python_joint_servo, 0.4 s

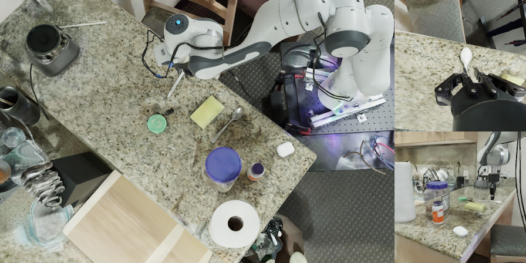R joints 4 19 -9 -106 4 123 -66, 625 -43 34, -2 0 -100, -85 53 2, 29. Camera 601 573 1401, -1 -27 -96, -100 4 0
arm.servo_j([0.069, 0.330, -0.152, -1.845, 0.076, 2.149, -1.153])
arm.gripper.move(0.029)

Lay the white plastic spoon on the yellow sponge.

arm.servo_j([0.069, 0.368, -0.150, -1.841, 0.082, 2.202, -1.157])
arm.gripper.move(0.028)
